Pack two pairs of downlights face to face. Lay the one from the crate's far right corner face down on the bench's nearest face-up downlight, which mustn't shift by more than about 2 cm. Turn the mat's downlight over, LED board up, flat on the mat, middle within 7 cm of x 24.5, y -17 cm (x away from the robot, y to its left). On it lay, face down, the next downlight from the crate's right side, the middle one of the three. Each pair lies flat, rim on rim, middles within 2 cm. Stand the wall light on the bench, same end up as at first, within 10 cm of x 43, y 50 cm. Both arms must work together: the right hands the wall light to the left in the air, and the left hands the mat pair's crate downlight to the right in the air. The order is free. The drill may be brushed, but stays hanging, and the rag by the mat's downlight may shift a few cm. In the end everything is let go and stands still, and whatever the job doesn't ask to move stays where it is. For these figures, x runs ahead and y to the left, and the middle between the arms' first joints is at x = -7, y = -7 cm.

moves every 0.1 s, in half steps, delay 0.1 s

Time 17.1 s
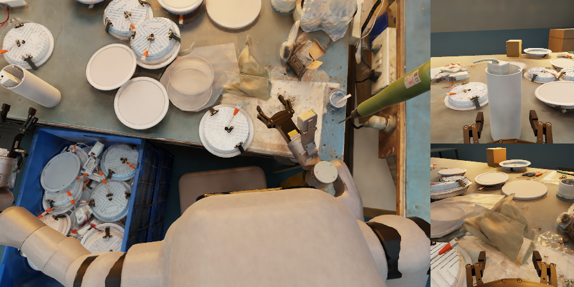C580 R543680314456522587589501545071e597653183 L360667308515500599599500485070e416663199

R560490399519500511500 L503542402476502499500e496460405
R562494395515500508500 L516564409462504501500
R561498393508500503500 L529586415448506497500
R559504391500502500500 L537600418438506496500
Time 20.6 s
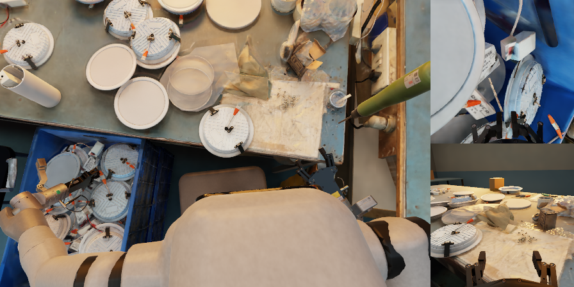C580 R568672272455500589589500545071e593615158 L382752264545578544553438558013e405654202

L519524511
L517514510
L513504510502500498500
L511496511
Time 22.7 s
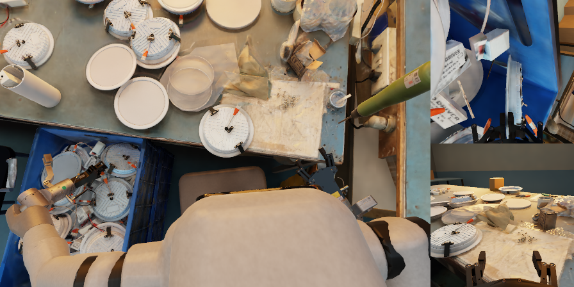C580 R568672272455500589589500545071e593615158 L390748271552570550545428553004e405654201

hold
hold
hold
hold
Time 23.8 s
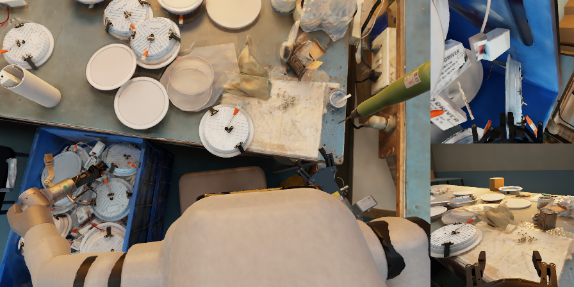C580 R568672272455500589589500545071e593615158 L390748271552570550545428554004e406654202

hold
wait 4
L500482500502500498497
L500462500505500495497
L498440498509500491497
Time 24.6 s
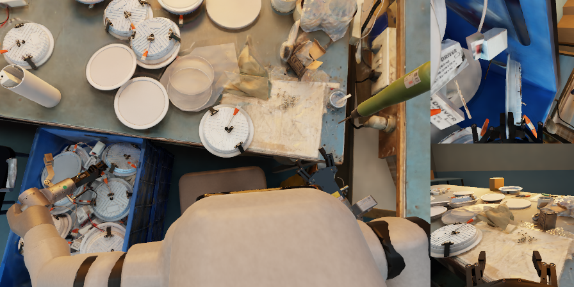C580 R568672272455500589589500545071e593615158 L391746272552569550544427553003e405654200

L497428496511500489498
L500416486512500487498
L501412478514500486498
L500408466516500486498e475436448
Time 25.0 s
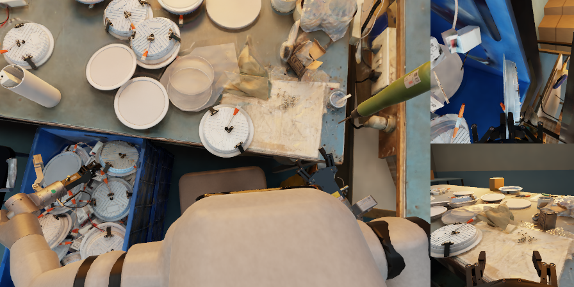C580 R568672272455500589589500545071e593615158 L391731270558559556538420546003e403648193

L501406460518498486498e475426446
L501406444518496488498
L500402439520494488498
L505396444520490488498
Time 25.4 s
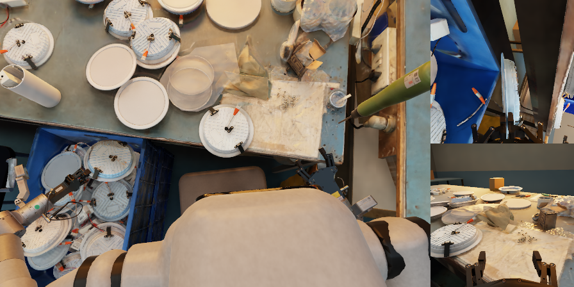C580 R568672272455500589589500545071e593615158 L391711263561544566528410535003e400636181

L514392451520488488498e520430424
L530390468520486488498e533434422
L543394477516486488498
L559398496516484488498
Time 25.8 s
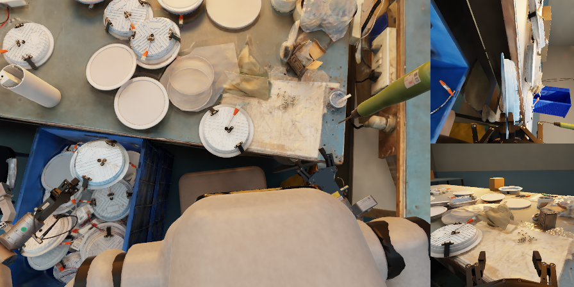C580 R568672272455500589589500545071e593615158 L394692256558531575519405524003e404625168

L565400513515482490498
L578422537513484492498
L584446553511486495498e553498465
L584474570510490497498e528506486
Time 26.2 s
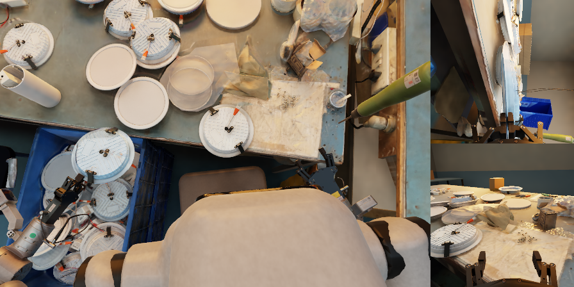C580 R568672272455500589589500545071e593615158 L408674261548520585510402517003e420624153

L583498574504492497498
L577504573504492497498
L573500570504494497498
L555498554504496497498
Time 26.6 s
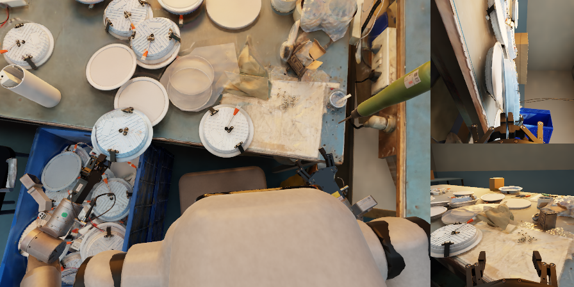C580 R568672272455500589589500545071e593615158 L423674275542518589508402516003e424627152

L541496540504498497498e509534509
L521496521e507522505
L509490509
L501492504
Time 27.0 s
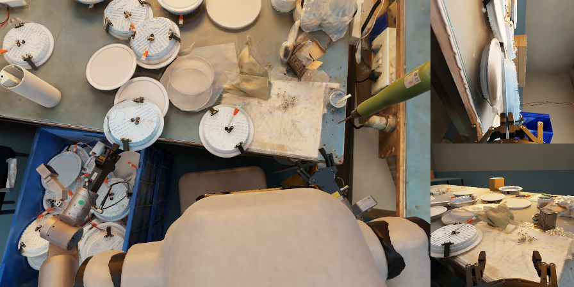C580 R568672272455500589589500545071e593615158 L429675281541517590507401515003e425632153

L500494502
L500494502
L500494502
L500496502
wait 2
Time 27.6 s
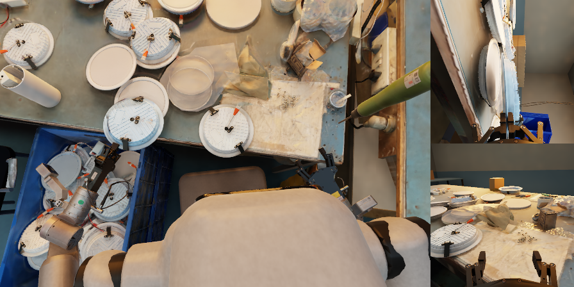C580 R568672272455500589589500545071e593615158 L429674281540516590506401515003e425632154

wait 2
L506502517
L510506534
L518508549500500500498
L520510559498498502498
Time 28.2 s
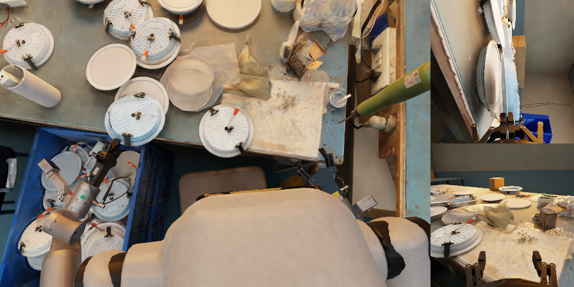C580 R568672272455500589589500545071e593615158 L431675286540516590506401515003e423635156

L517514557
L515516552498500502498
L501524536496500501498
L497524522494500501498
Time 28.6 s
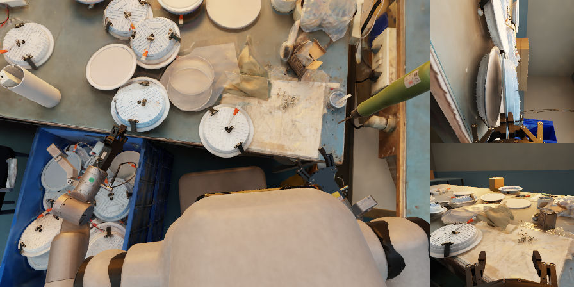C580 R568672272455500589589500545071e593615158 L433678297539518590507402516003e419641163

L492526513494500503498
L492526511494500503498
L493522505494498501514
L496516499496498501507
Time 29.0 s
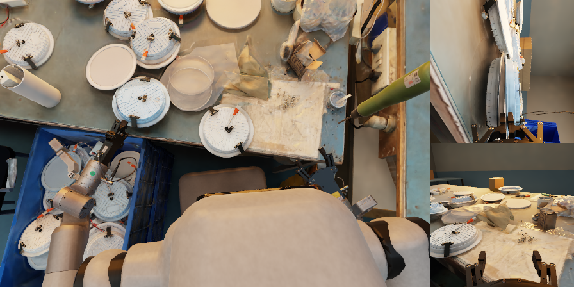C580 R568672272455500589589500545071e593615158 L433681300539521590508402519004e417643166

L498508498
L498506498
L498506498
L498506498
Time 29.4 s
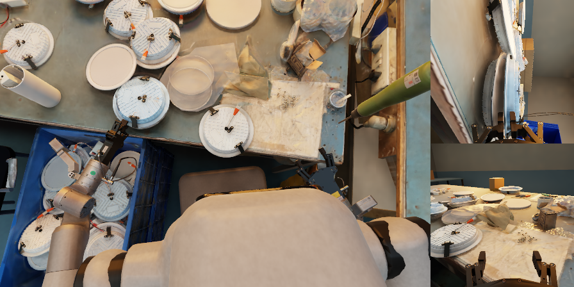C580 R568672272455500589589500545071e593615158 L432681300538521590508402520009e417643166

L498506498
L500506498492500503500
L500506498485500506500
L502496500478502511500
L500496498472502512500
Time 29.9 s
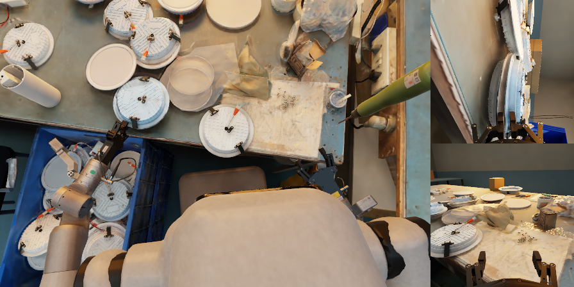C580 R568672272455500589589500545071e593615158 L432683299537530588511405528009e415642166

L502494498474502513500e481486508
L502494498478502513500e487496510
L499490494487502508500
L494490485493502505500
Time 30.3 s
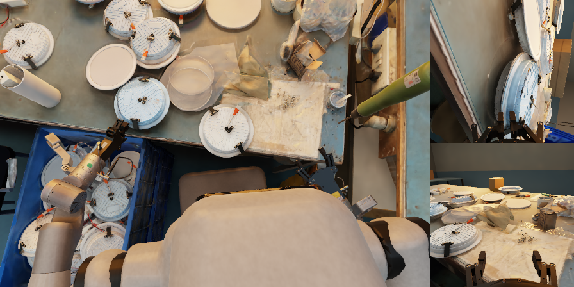C580 R568672272455500589589500545071e593615158 L431684298534549580518413545009e412639167

L491498475
L492500473e527504477
L494500483e522508485
L497498496
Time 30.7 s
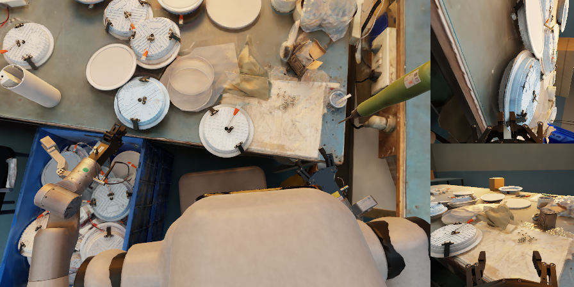C580 R568672272455500589589500545071e593615158 L430683294534551579520414547009e414638165

hold
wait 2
L506498485506500497500
L508498469513502494500
L514502441519502490500
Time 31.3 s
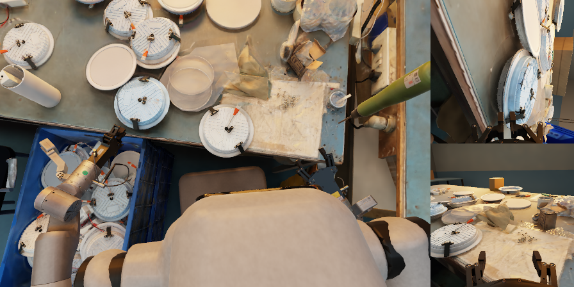C580 R568672272455500589589500545071e593615158 L431682292535547581520412543009e418638162

L514504425526500487500
L530512427522498487500
L546514440516500488500
L578512458513502490500
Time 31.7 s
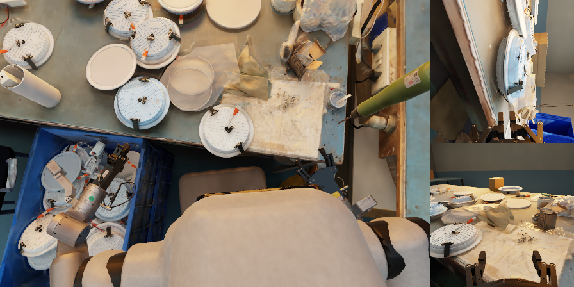C580 R568672272455500589589500545071e593615158 L436682280540530587514405527009e434638152

L595512468509504491500e571500479
L614506475510504489500
L620506476511504489500
L624508474511504489500
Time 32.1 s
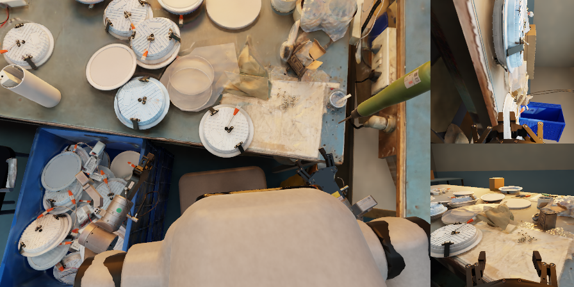C580 R568672272455500589589500545071e593615158 L456684274544521588510402518009e448637148

L627508472511506491500
L622506476511504491500
L614508481509504491500e510494497
L597512499505502493500e497512506
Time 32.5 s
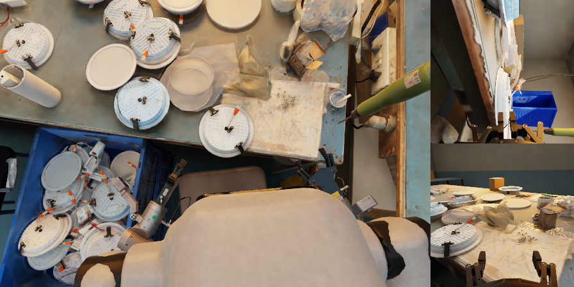C580 R568672272455500589589500545071e593615158 L480685269547511587507401509009e456635146

L587512513503504494500
L562508520
L542504520
L521504511e485514508
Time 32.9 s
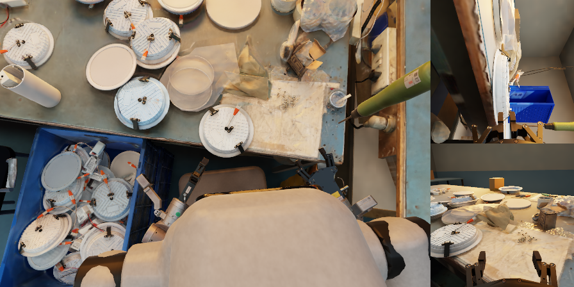C580 R568672272455500589589500545071e593615158 L495687271549508587504400506009e457639148

L508502503e479506503
L503504496
hold
hold
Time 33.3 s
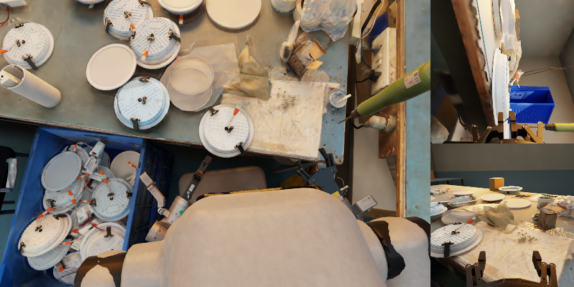C580 R568672272455500589589500545071e593615158 L496687272549507587504400506009e456641149

L507516507507500495500
L514530516513500490500
L517532524511500491500
L518524529507500495500e486544532
L516510528e481532524
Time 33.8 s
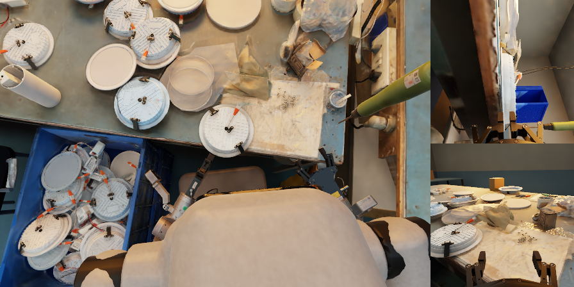C580 R568672272455500589589500545071e593615158 L498692275549499587499400500009e456647153

L517504522
L508498513500500500491
L503498504500500500491
hold
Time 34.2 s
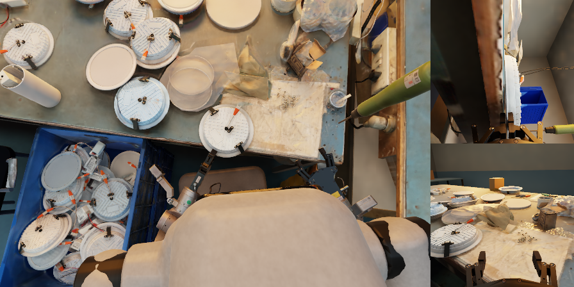C580 R568672272455500589589500545071e593615158 L501693279549498587498400499003e454651156

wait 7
L500482500
L500464500
L500458502505502507498
L501460504508502513498
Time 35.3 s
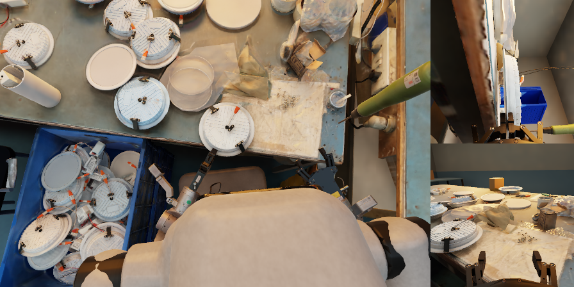C580 R568672272455500589589500545071e593615158 L501689279549498587499400498003e454650156

L503460510515504524498e469498502
L504458515520508531498e463502507
L510450519527512542498
L509442523532512551498
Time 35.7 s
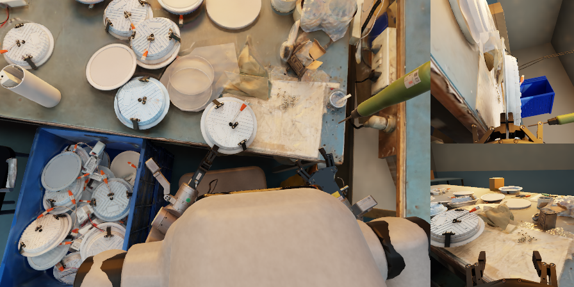C580 R568672272455500589589500545071e593615158 L502681281554499584519403487003e449650156

L507442525541514554498
L507448523549518557498
L507460521553520559498
L505464521557522558498
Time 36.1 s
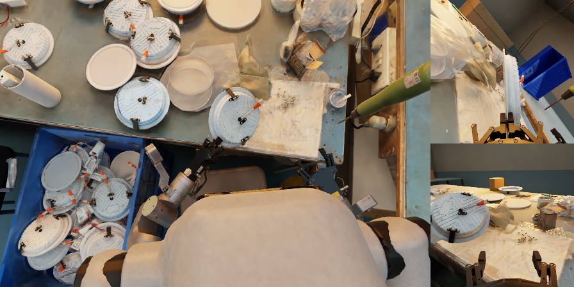C580 R568672272455500589589500545071e593615158 L505672285564499577551426456003e440653161

L505468521559524558498
L503468523559524560498
L505472521561522558498
L510474519563522557498
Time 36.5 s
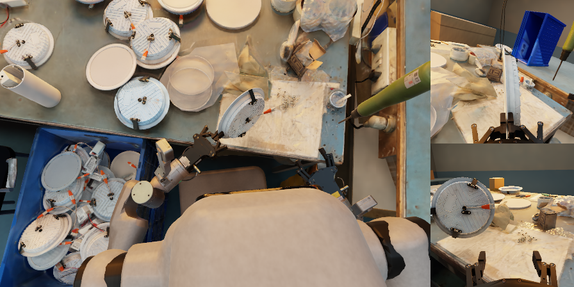C580 R568672272455500589589500545071e593615158 L506667289577500564563477425003e428658173

L516488514566522553498
L517494512568522549498e479518556
L519504509567522545498e487518553
L519506511569522543498
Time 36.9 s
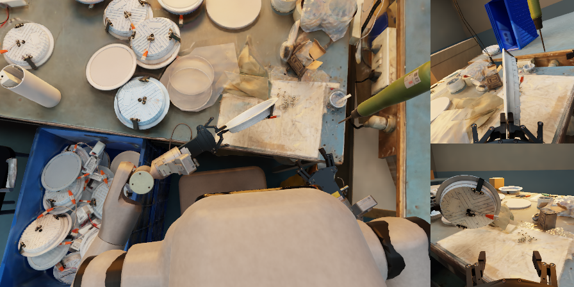C580 R568672272455500589589500545071e593615158 L509665291585503553550532419003e421661183

L521510511569522543498
L519510513569520541498
L517518510566518537498
L515526508562516532498
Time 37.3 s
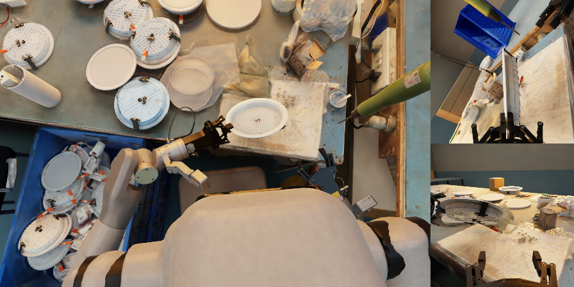C580 R568672272455500589589500545071e593615158 L514667292591508541519580443003e419664194

L513530508555512527498
L511530508547510522498
L509524505536508517498
L507518505528506514498
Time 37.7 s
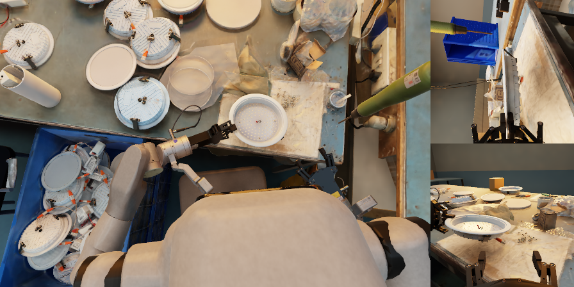C580 R568672272455500589589500545071e593615158 L517674293592513536493598483003e422667198

L505520505519504509498
L502526502510502503498
L500528502
L500524502
